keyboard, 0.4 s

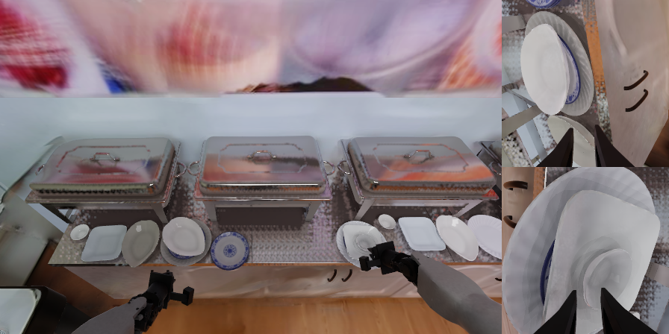R 463 922 379, -16 81 56, -17 -58 80, 20. L -271 869 271, 4 74 68, -16 67 -72, 18. Base. Camera 980, 0 75 66, 100 0 0

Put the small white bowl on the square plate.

R> d28 r37 s58
